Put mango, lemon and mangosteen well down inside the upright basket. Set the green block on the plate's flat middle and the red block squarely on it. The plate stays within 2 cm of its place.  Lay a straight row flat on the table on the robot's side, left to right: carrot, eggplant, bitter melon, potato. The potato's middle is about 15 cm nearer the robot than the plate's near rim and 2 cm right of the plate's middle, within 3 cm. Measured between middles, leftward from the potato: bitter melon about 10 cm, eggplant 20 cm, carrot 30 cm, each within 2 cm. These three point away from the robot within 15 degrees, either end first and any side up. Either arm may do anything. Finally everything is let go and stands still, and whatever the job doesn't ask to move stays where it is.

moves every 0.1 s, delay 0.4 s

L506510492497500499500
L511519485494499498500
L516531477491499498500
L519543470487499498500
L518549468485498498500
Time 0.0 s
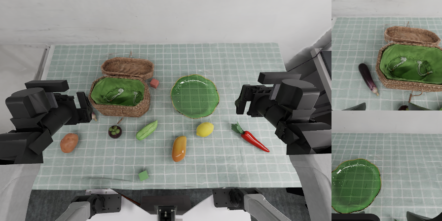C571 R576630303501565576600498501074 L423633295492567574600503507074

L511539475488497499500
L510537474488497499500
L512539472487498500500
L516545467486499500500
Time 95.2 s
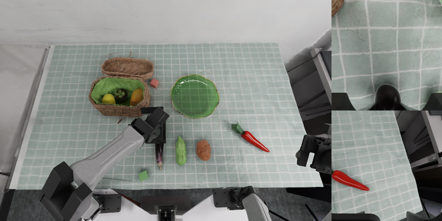C571 R625637255534581548594474478074 L492684274514597520599486500050

R473505496499507503500
R468505496498505503500
R459506497498503504500
R473504497500505503500
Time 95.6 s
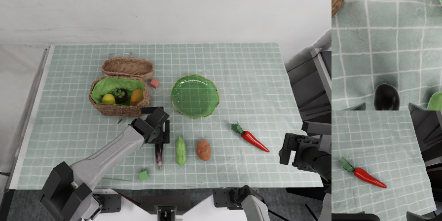C571 R610637257529583548596478481074 L492684274514597520599486500074

R474505497500504502500 L502492503501500499500
R468505496499500502500 L504484507503500497500
R460506497498497503500 L506477511505499496500
R473504497 L506477511505499496500
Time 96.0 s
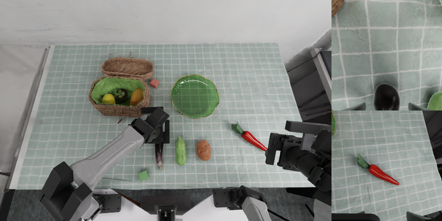C571 R598638257525585547597481484074 L492684274514597520599486500074

R476505498500499502500 L500463511505498495500
R473505498499495501500 L492451510505496495500
R467506497498491501500 L489441510506495494500
R470506496498490501500 L482441511508492493500
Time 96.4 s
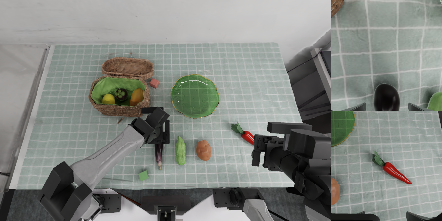C571 R586639256519586547598483491074 L492684274514597520599486500074

R473506497498490500500 L475448507507491493500
R476507497498489500500 L469456501505489495500
R477507498498489499495 L465461498505487495500
R478507498498488499495 L462466497505485495500
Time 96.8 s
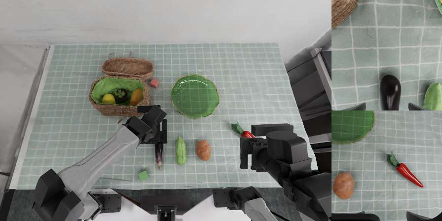C571 R576639256512586549599485503074 L489676273513597520599486502074

R478507499498487499500 L461467497505484495500
R486506500499492500500 L473475499504488496500
R485506499499491499500 L472477498504488496500
R480506498498487499500 L468477497504486496500
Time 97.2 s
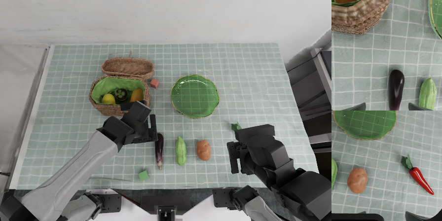C571 R567640255503587549597485519068 L480663273515595527598481512074

R478507498498485499500 L464476496504484496500
R474507497499484500500 L463472497506482495500
R470508495499481500500 L461474496505481496500
R475508495498483499500 L467480496504484497500
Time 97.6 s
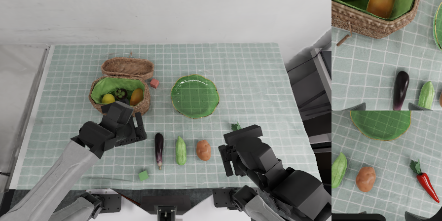C571 R561641255497587549594485531068 L470656273514593533595477523074

R471510494498483498496 L468482497505484497500
R465511492498482499500 L466484496505483496500
R467511493498484499500 L468485495504484497500
R468512491498488499500 L472486495504485497500
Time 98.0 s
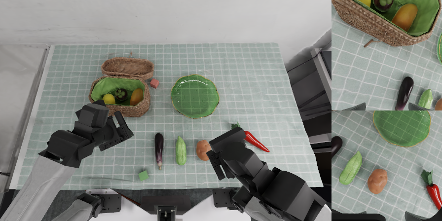C571 R553642255488586549587486546068 L459649272511591540588473539074

R464512489499490499500 L474488495504485497500
R460513488499491500500 L471488495504484497500
R473510493500496500500 L479490495504488498500
R474509493501501501500 L479491495504488498500
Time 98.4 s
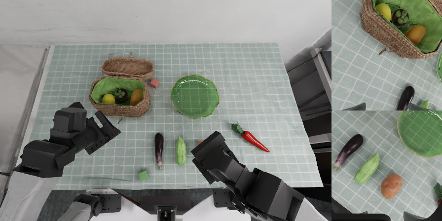C571 R542644253480587546578486562063 L449645273506589546580468551074

R470509491502503501500 L477492494504487498500
R462511488502504502500 L472490495505484498500
R472507493502505502500 L480491495504488498500
R471505493503508504500 L480491495504488498500
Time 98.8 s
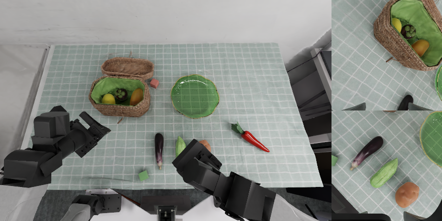C571 R530647249474587542570487571063 L442643273501587550571465561074

R466504491503509505500 L478492495504487498500
R459506488503510506500 L474491495505485498500
R469503493503509506500 L482492496504489499500
R469503492503511507500 L491494496503493499500
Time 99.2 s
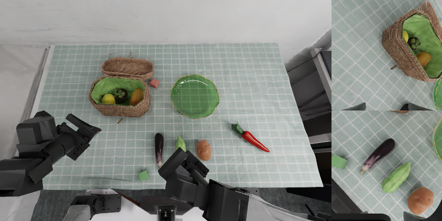C571 R521652244474587543569486571063 L435641272495585553562462568074

R466503489504512507500 L496495497502496499500
R459507486504513508500 L497495497502497499500
R469505490503511507500 L497495497502498500500
R470506491504513508500 L497495497502498500500
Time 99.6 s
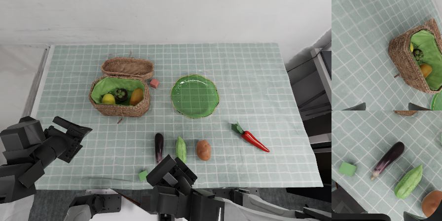C571 R511655240475585546573486567063 L428640272489584554553459574074

R465506488504514509500 L498496497
R459510485505515510500 L498498498
R469507489503512509500
R470507491503512510500
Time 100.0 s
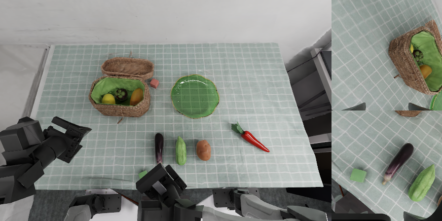C571 R502659235476583550579487560063 L428639272488583554552459575074

R468506490504512510500
R467508490504512510500
R471509489503511508500
R476512485503507505500
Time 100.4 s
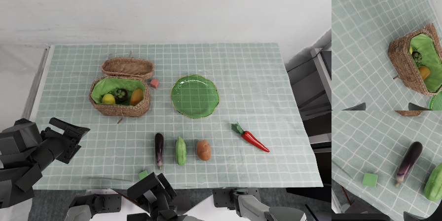C571 R493663229476580555585490551063 L427638271488582555551457575074

R481518486502503502500
R500500500500500500500
R500500500
R503500498
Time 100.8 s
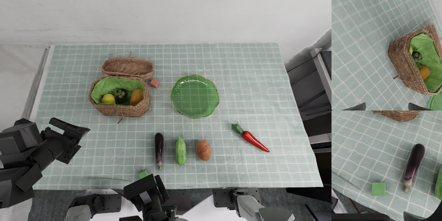C571 R487664229476576560592498540063 L427638271488582555551457575074

R503500496
R498503501494498496500
R494507505488499493500
R488508507484499492500
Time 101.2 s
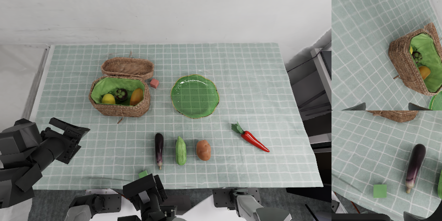C571 R485664230476576561593499538063 L427639271488583555551458575074

R485509507484499494500
R487509503485497495500
R491506498489496497500
R492505498490497497500
R492505499490497497500
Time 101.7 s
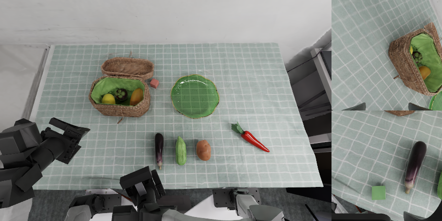C571 R484665232483582554593496536063 L427639271488583555551458575074

R490505502489498498500
R491506503489498497500
R492506502490498497500
R493505500493498499500
